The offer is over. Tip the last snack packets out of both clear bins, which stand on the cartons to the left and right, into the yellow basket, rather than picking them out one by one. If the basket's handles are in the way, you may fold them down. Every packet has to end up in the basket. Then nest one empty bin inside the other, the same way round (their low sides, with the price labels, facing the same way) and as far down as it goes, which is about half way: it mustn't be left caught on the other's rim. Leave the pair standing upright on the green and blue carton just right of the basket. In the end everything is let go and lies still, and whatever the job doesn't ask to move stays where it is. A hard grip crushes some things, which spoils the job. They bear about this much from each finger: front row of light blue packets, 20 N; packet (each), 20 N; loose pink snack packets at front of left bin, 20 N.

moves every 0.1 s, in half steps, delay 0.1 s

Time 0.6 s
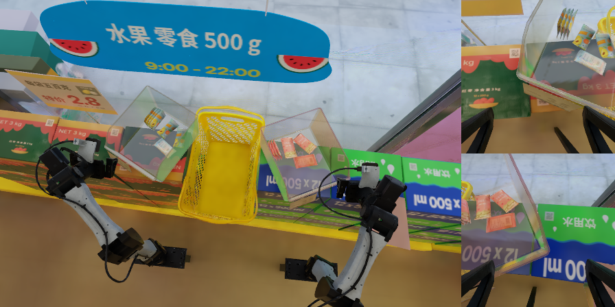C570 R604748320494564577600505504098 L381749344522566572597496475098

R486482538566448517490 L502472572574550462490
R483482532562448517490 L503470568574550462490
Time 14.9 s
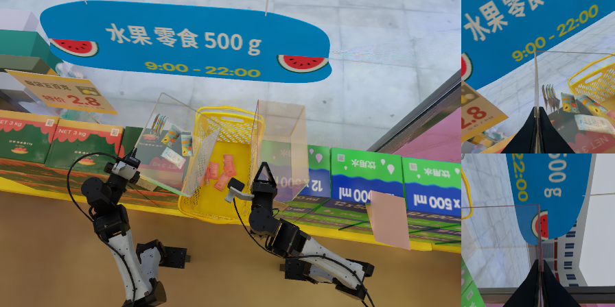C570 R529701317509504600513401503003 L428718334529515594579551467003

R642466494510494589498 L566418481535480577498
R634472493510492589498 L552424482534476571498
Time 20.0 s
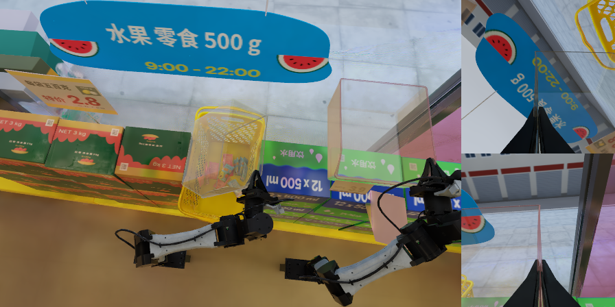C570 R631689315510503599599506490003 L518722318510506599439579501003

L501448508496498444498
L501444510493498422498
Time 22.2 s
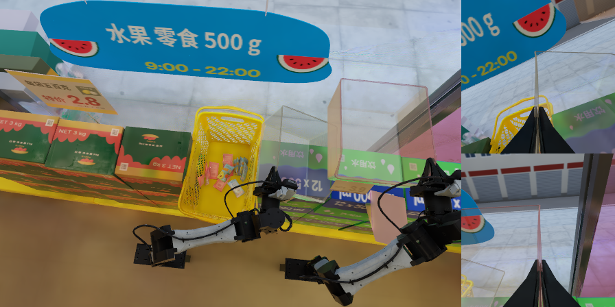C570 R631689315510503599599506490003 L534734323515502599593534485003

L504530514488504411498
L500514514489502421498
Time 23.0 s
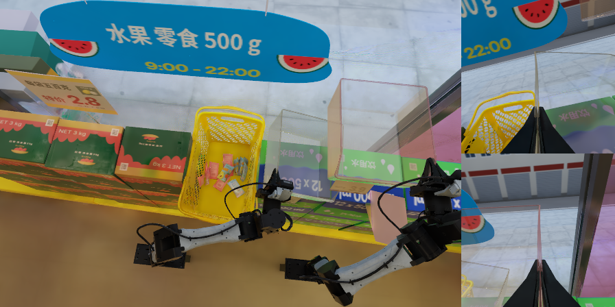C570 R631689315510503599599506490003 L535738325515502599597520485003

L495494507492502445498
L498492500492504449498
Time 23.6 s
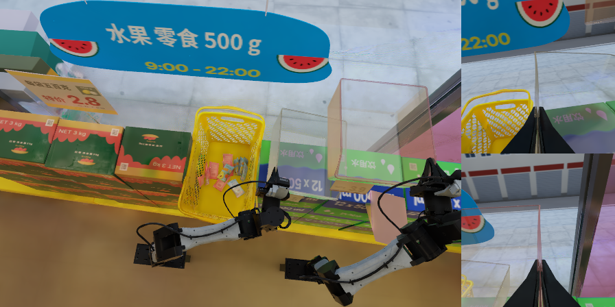C570 R631689315510503599599506490003 L535740326516502599598509484003

L492484497496500468498
L494486497497498472498
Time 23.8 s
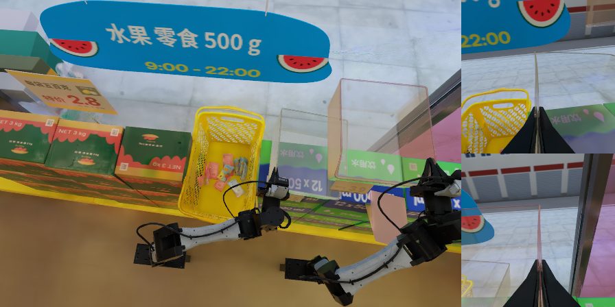C570 R631689315510503599599506490003 L535740326516502599598506484003

L492486497497498476498
L494486497498500480498
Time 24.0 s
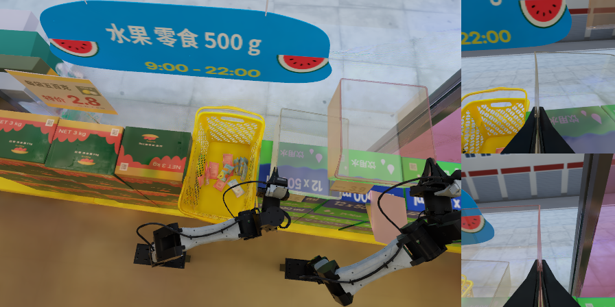C570 R631689315510503599599506490003 L535740326516502599599500484003

L496486498498500486498
L496490498499500492498
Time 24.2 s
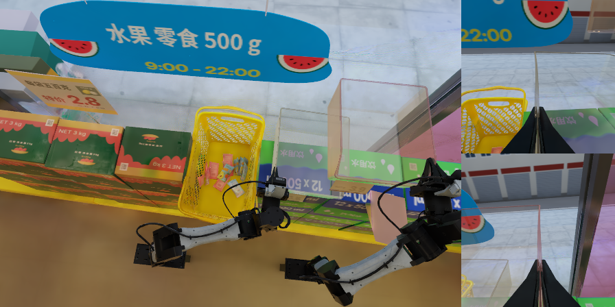C570 R631689315510503599599506490003 L535739326516502599599497484003

L500496498
hold
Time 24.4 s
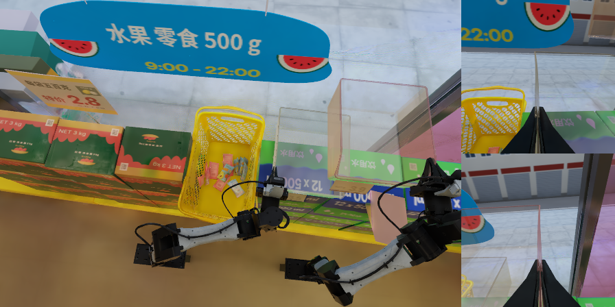C570 R631689315510503599599506490003 L534738326516502599599495484003

hold
hold
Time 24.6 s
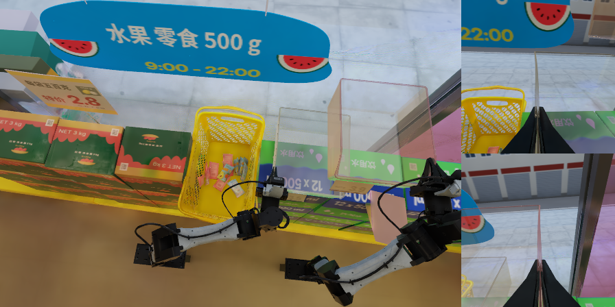C570 R631689315510503599599506490003 L534738326516502599599495484003

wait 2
L500504500
L500508500
L500526500
L500544498500498500498
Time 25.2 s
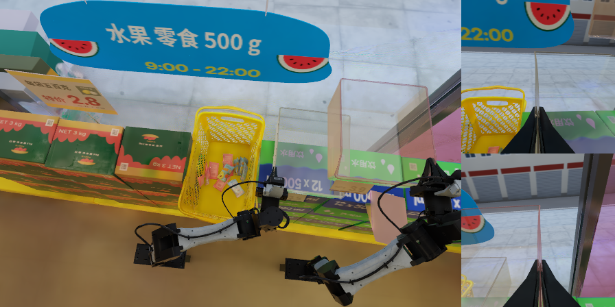C570 R631689315510503599599506490003 L534738326516502599598494484003

L498562496
L498576496499496508498
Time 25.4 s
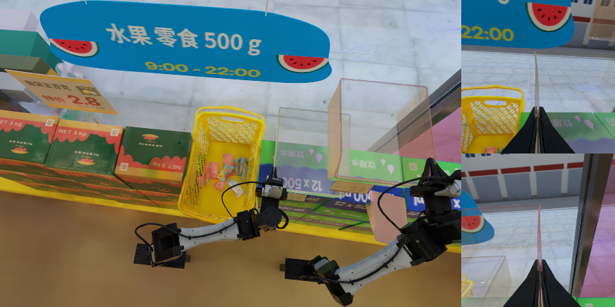C570 R631689315510503599599506490003 L534741325516501599598492484003

L498578496499494508498
L498576496499494508498
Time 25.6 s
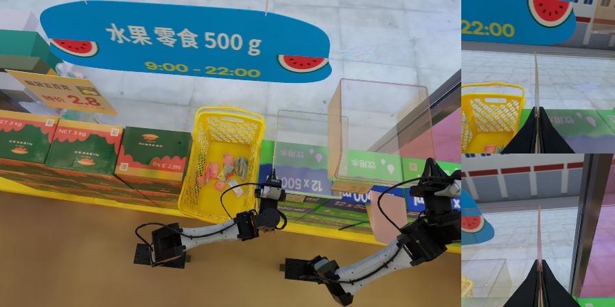C570 R631689315510503599599506490003 L533744325516500599598491484003

L502572496499494510498
L508572495497496512498
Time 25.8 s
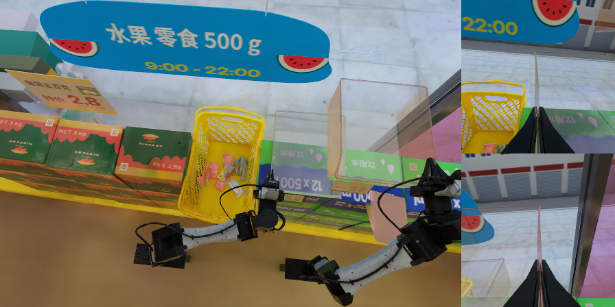C570 R631689315510503599599506490003 L532746325514500599598489486003

L510568497498498514498
L514564496498500514498
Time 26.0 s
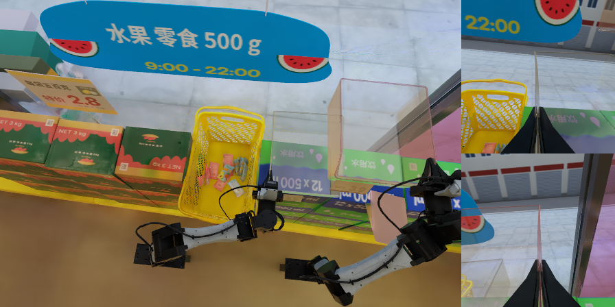C570 R631689315510503599599506490003 L531747325513499599599489487003

L516560496498500514527
L516558496498500514527
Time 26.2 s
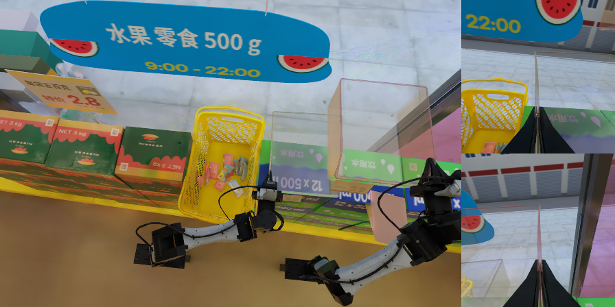C570 R631689315510503599599506490003 L531745325513498599597482487020

L516566496497500525517
L516572498496500533500
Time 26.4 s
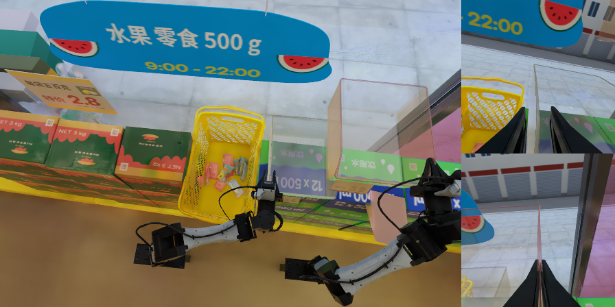C570 R631689315510503599599506490003 L531745325513497599597479487029

L516572498496500537500
L516570498496500535500
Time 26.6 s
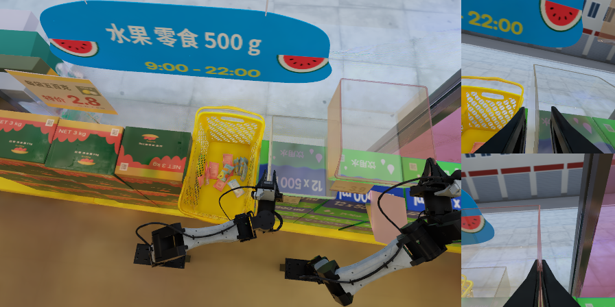C570 R631689315510503599599506490003 L531746325513498599597482487029

L514558496497500530500
L511542493497500525500
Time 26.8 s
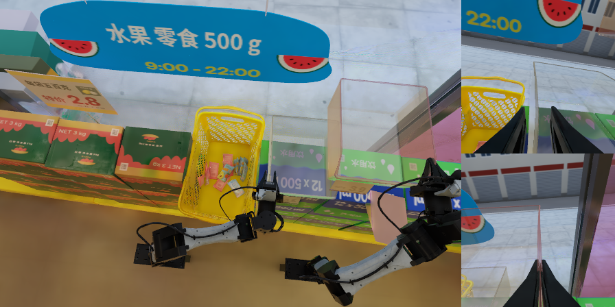C570 R631689315510503599599506490003 L533750325514500599598488486029

R494502503 L497498472498502516500
R488504501 L487460453501504508500
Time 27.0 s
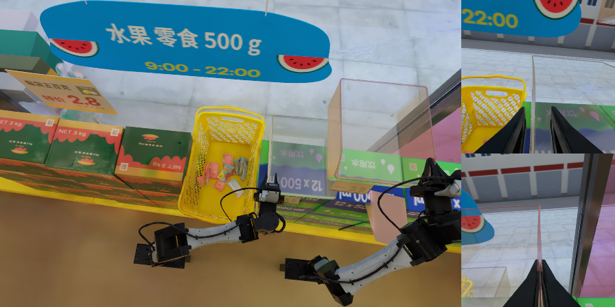C570 R631689315510503599599506490003 L533752323514502599599493486029

R460512506501498506498 L446430433504522502500
R432522507501498510498 L405408424506538499500
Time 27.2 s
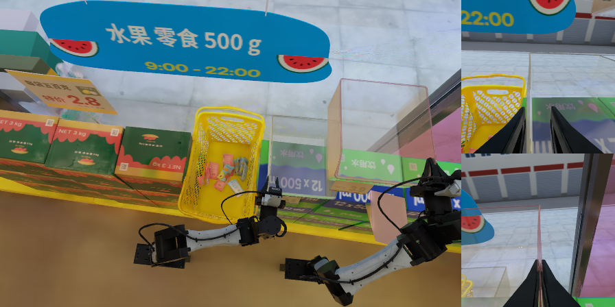C570 R630690316510503599599506489003 L529747316520502598598496480029

R397538511500498516498 L378416437508554499500
R374546510502498520498 L380436451510568501500
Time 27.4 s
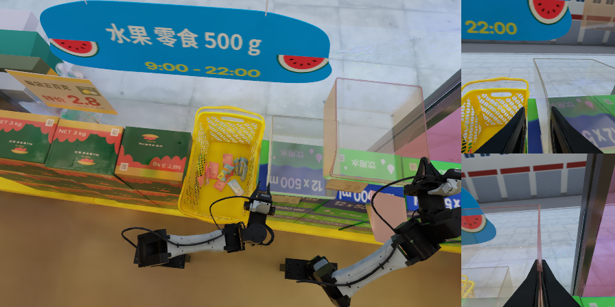C570 R620693317508503600599509492003 L516739311531499595595493469029

R376554510502500520498 L400472465513576507500
R392564508502504522498 L415488473513578509500
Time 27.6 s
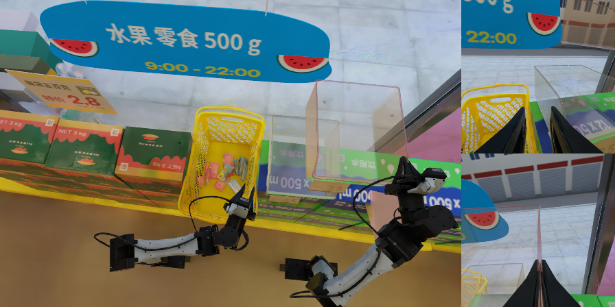C570 R606696318502502600599512498003 L504736309546497589588495454029

R426574508500510522498 L441496478511570509500
R457582511498516520498 L461496474509564505500
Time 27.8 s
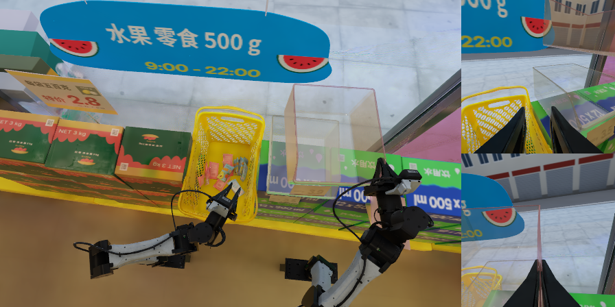C570 R597701319499502600599516501003 L497734309558496581581497442029

R489576509498520514498 L485504473507554505500
R505564506497520510498 L495510476505544506500
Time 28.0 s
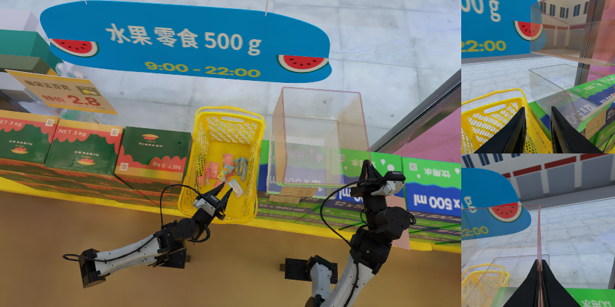C570 R594708320501504600598519498003 L494733308566494575575498434029

R514540500499516506498 L506512479505532506500
R509520495502512504498 L508514485503522506500
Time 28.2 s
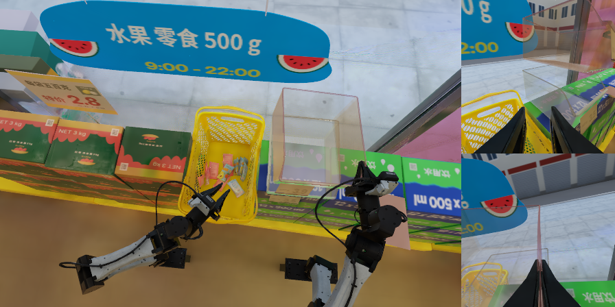C570 R596712320505507600598520494003 L494733307570494571571498429029

R501504494506506503498 L507514489501514506500
R495498492506502501498 L504514496501510506500
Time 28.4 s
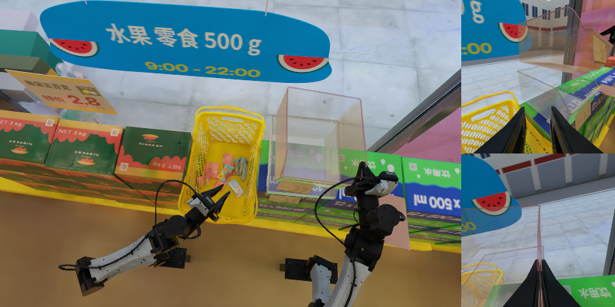C570 R597713320508507599597520491003 L495734306573495568568499427029

R491496493506500501498 L500510498500506504500
R491496493 L498508498
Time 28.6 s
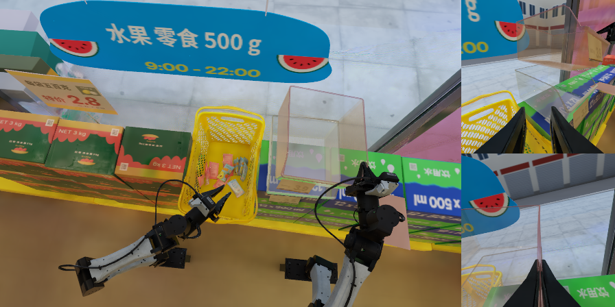C570 R597713320509506599597520490003 L495734306574495567567499426029

R489496493 L498508500
R489498493 L498508500
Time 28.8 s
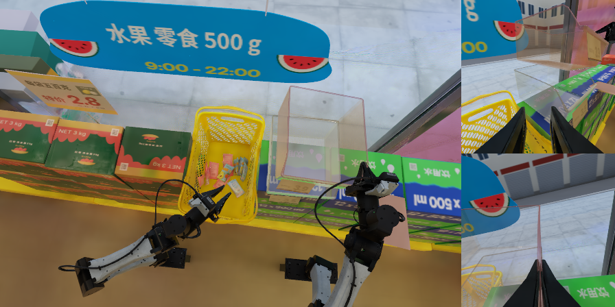C570 R597712320508505600597520491003 L495734306575495566566500425029

R491498495 L500508500
R496500496 L500506500
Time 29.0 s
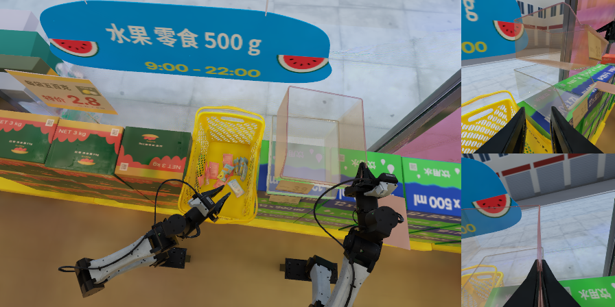C570 R596712319508504600597521492003 L495735306575496566566500425029

hold
hold
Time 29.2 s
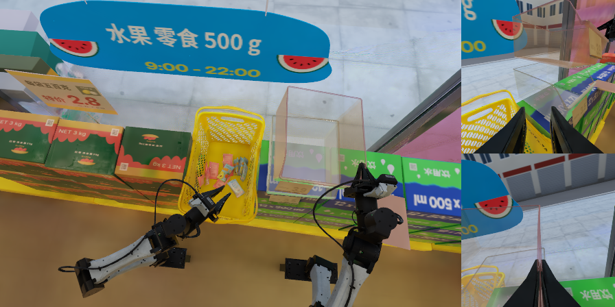C570 R596712319508504600597521492003 L495735306575496566566500425029

hold
hold
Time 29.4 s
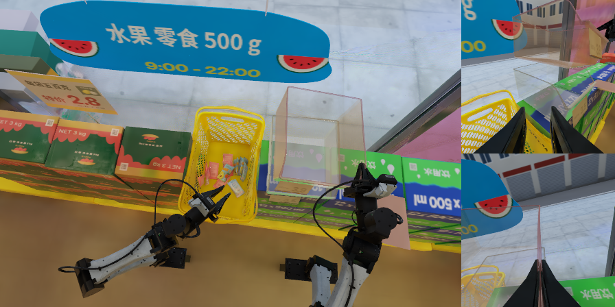C570 R596712319508504600597521492003 L495735306575496566566500425029

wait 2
R502500502
R502504502500500502498
R502512502
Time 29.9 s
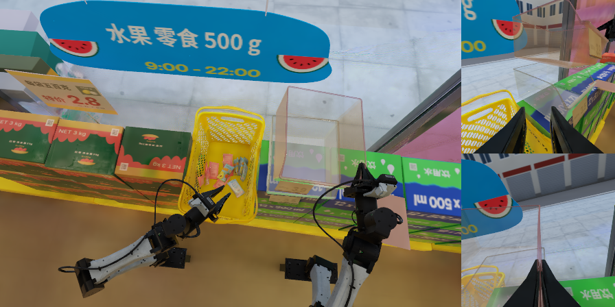C570 R596712319508503600597521492003 L495735306575496566566500425029

R502524502500502504498
R504534500
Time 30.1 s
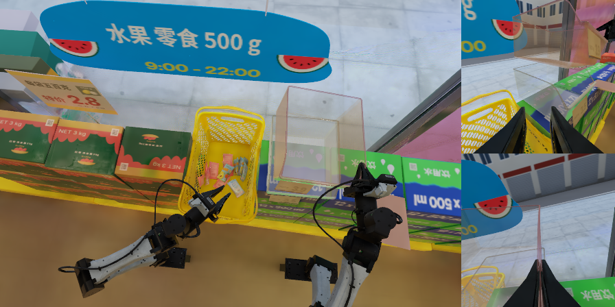C570 R596715320508503600597522492003 L495735306575496566566500425029

R506538497
R516536496
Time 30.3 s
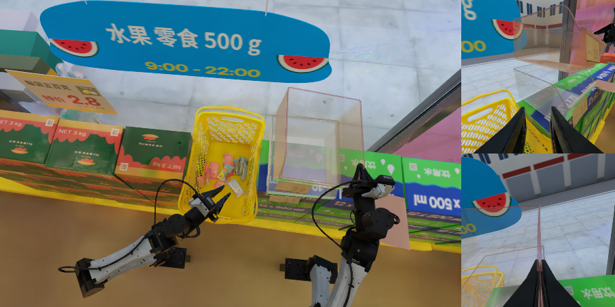C570 R596718320508503600597523491003 L495735306575496566566500425029

R524532495
R516524496499502494498
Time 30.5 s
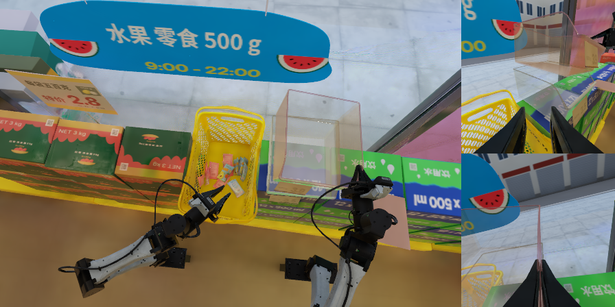C570 R598720320509503600597523491003 L495735306575496566566500425029

R502518498498500486498
R494516499498502480498
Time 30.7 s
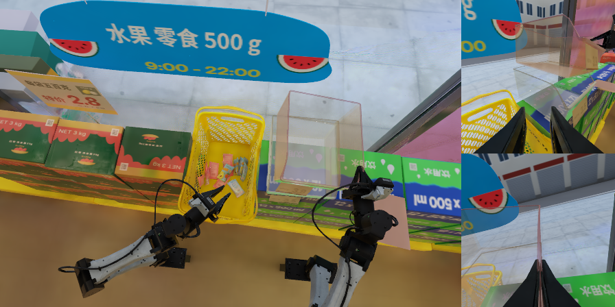C570 R597721319508502600597522492003 L495735306575496566566500425029

R492516503495502474498
R489524505495504474498
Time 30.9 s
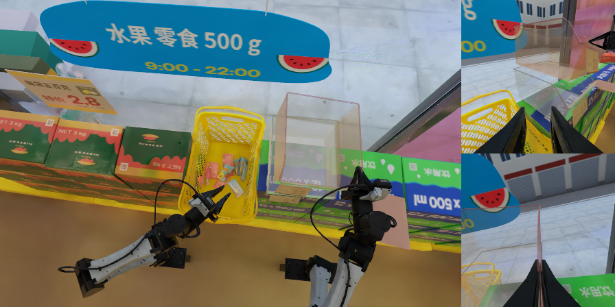C570 R596722319507502600598518493003 L495735306575496566566500425029

R487528506495506474498
R490536503496506480498
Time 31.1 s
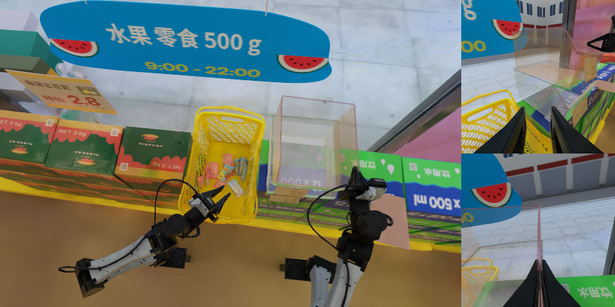C570 R594725320507503600599511493003 L495735306575496566566500425029

R494536503498506486498
R498536500499504490498
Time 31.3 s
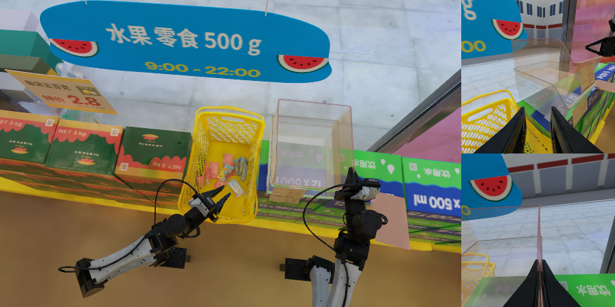C570 R593729321508503600599509492003 L495735306575496566566500425029

R498536498499504492498
R500528498499502494498
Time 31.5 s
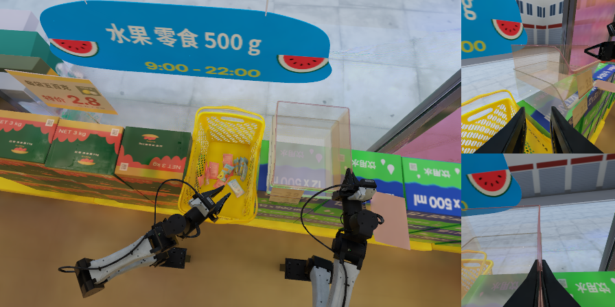C570 R592732320508503600599508491003 L495735306575496566566500425029

R500522498499502494498
R502514498
